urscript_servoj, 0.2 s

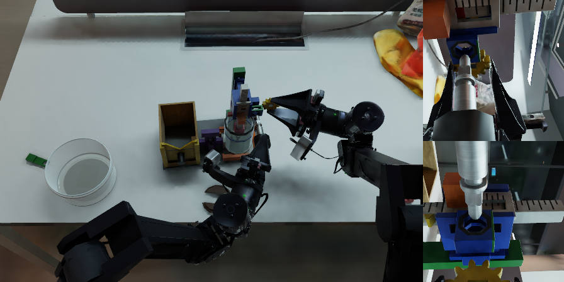R joints 1 129 79 70 -74 -73, 498 -111 176, 21 98 7, -1 -7 100, 39. L joints -56 124 64 70 -39 -78, 398 -82 173, 96 -27 10, -12 -4 99, 33. Camera -4 -5 852, 51 4 -86, 6 -100 0
servoj([0.0203, 2.2536, 1.3712, 1.2210, -1.2991, -1.2766]) # right
rq_move(142) # right
servoj([-0.9772, 2.1586, 1.1086, 1.2199, -0.6849, -1.3688]) # left
rq_move(158) # left

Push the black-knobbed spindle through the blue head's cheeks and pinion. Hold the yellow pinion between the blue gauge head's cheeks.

servoj([0.0288, 2.2406, 1.3501, 1.2073, -1.2774, -1.2988]) # right
rq_move(255) # right
servoj([-0.9756, 2.1565, 1.1090, 1.2167, -0.6851, -1.3680]) # left
rq_move(255) # left
